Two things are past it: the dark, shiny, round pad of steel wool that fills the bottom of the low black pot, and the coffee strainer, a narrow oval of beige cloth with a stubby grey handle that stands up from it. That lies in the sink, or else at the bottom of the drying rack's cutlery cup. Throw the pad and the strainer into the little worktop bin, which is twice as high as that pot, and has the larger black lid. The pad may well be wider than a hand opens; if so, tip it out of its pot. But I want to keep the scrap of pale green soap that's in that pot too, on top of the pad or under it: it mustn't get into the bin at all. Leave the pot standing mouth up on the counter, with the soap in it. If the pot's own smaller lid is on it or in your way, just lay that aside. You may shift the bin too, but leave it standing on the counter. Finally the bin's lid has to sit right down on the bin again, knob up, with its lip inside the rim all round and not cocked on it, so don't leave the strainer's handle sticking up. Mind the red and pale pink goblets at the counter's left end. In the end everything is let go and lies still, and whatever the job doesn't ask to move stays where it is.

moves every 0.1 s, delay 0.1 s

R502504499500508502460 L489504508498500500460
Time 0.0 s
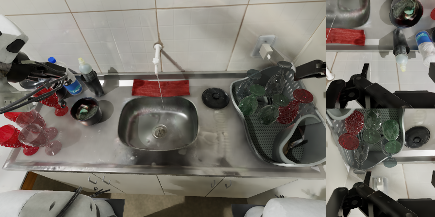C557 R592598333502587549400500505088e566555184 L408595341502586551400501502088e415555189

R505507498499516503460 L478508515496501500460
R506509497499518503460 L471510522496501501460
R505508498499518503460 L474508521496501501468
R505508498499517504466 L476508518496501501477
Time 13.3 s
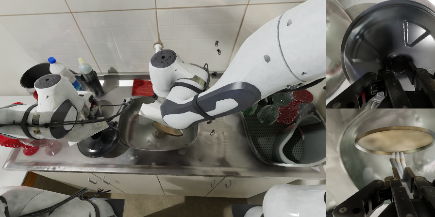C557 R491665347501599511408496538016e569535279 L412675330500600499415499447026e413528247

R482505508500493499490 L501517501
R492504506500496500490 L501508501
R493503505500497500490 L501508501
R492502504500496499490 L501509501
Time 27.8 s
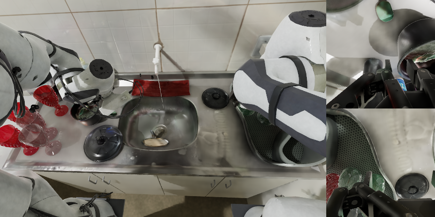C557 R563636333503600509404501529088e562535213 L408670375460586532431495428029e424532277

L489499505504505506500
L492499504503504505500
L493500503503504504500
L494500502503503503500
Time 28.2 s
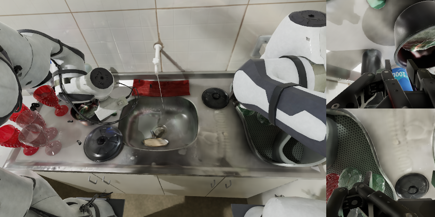C557 R563636333503600509404501529088e562535213 L403669377455581539426491433029e424532277

L493500502503503503500
L494501502502503504500
L494500503502503503500
L498500501
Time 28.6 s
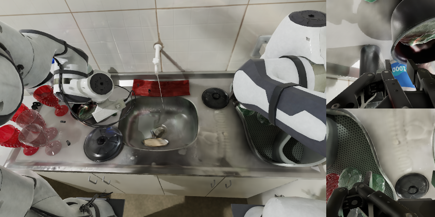C557 R563636333503600509404501529088e562535213 L400669377453577543424489436029e425532278

hold
hold
hold
L498508503506501504500
L495514506510501507500
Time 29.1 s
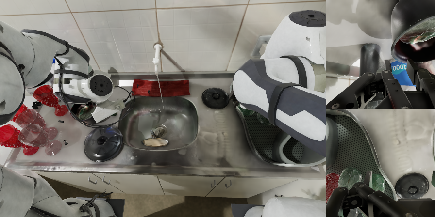C557 R563636333503600509404501529088e562535213 L400669378452575545423489437029e426533279

L498514506509501507500
L502511504504501503500
L499506502
L497508501
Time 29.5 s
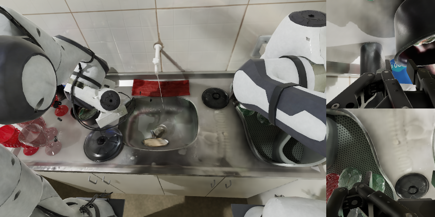C557 R563636333503600509404501529088e562535213 L399674379447567552423489437029e432536285

L500509502
L502508502
L501507501
L500507501501500500500
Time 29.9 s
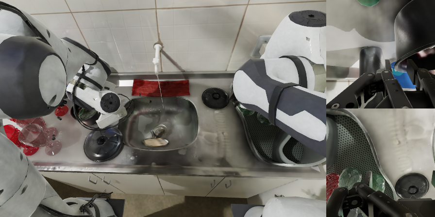C557 R563636333503600509404501529088e562535213 L398677379447567552423489437029e433538288

L500505501
L500503501501500500471
L500500501500500500471
L500500501500500500473e493499500
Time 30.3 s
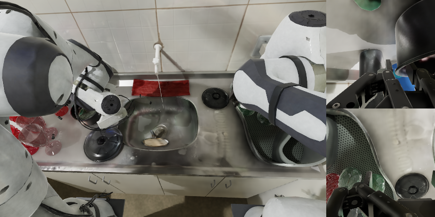C557 R563636333503600509404501529088e562535213 L398679380447567552423489437022e434539290

L501500500500500500482e494499500
L500499500500500500491
L501500500500500500492
L501500500500500500492
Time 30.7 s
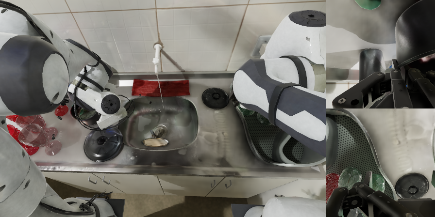C557 R563636333503600509404501529088e562535213 L398679380448567552423489437008e433538290

hold
hold
hold
hold
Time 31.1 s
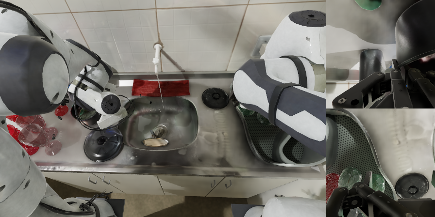C557 R563636333503600509404501529088e562535213 L398679380447567552423489437008e433538290

hold
L500486500
L500473500
L499458494499509499492
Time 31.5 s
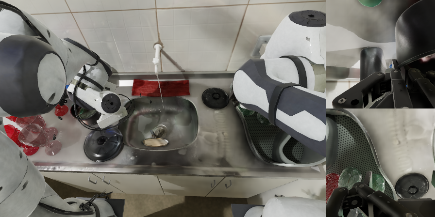C557 R563636333503600509404501529088e562535213 L399676380447567553423489437008e430537286

L497454488497517499492
L494453485497520497492
L493452487497519497492
L492456489496519498492
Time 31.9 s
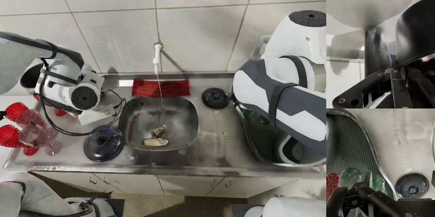C557 R563636333503600509404501529088e562535213 L398656377462570561410489457008e414529265

L490459488495519499492
L485463489493518498492
L482464490492518498492
L480467491491518499492e471515447
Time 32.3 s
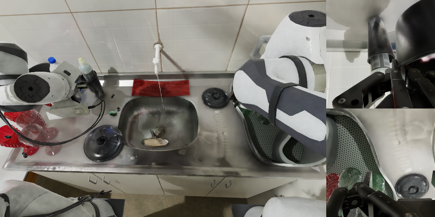C557 R563636333503600509404501529088e562535213 L393640372479574564403489480008e404530244

L474462492492521499492e442531432
L463460490490525498492e421545424
L459467486487529497492e412556429
L462479486482533497492e414559447
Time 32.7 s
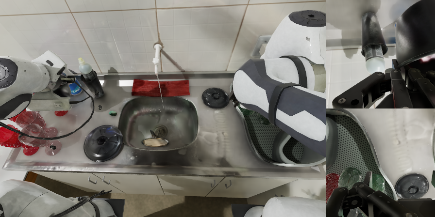C557 R563636333503600509404501529088e562535213 L385630372482576562402485491008e396534232

L464487488480536497492e420556466
L463495490478537498492e429549485
L464500492479537498492e441540502
L463502496480534499492e453529515
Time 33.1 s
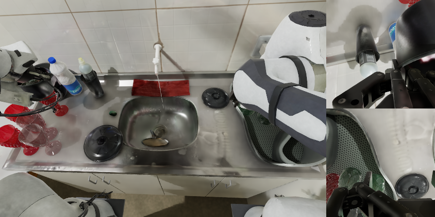C557 R563636333503600509404501529088e562535213 L372624369495586551403483520008e379545222

L462501500483529501492e466517525
L463499505487522502492
L467498506489516504492
L468500505490515504492
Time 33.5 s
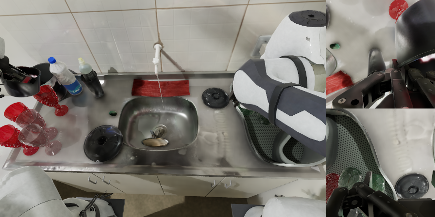C557 R563636333503600509404501529088e562535213 L357624368509595530419490557008e366552229

L466499507490516504492
L466500510491515506492
L466501511493514509492
L465500513494514511492
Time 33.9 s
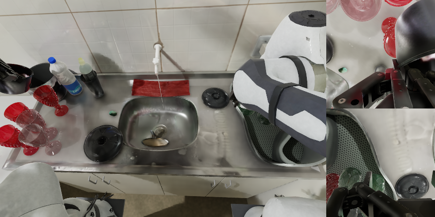C557 R563636333503600509404501529088e562535213 L343624369508599515435494576008e362553242

L464501512494514510492
L464502514493515510492
L465502514494515511492
L466502515494514511492
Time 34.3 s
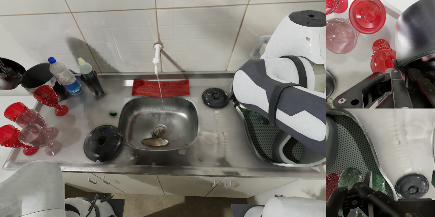C557 R563636333503600509404501529088e562535213 L329625373496600505456494589008e361553253

L465502514494514511492
L466504516494514510492
L468505518495514510492
L469508519497513510492
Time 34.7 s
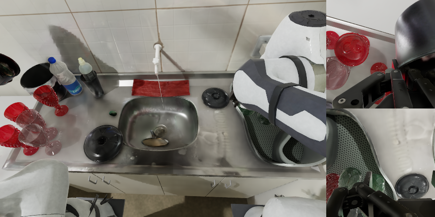C557 R563636333503600509404501529088e562535213 L315627378482598499478497597008e360556264

L469510520499512510492
L481506513500507506492
L485506512500506505492
L483505513500508506492
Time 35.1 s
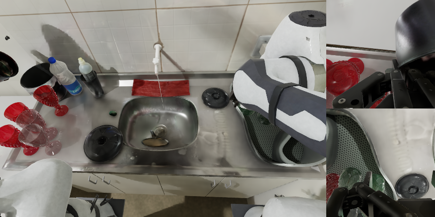C557 R563636333503600509404501529088e562535213 L305631384472596499493499600008e358560269

L482507516500507507492
L490506510500504504492
L491502508500503504492
L490500507500504504492
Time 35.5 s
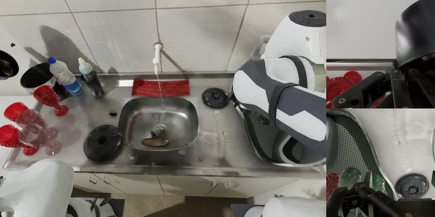C557 R563636333503600509404501529088e562535213 L300634387466594501502500600008e357563272

L490503509500504504492
L493503508501503503492
L493501507501502503492
L493500506500502503492
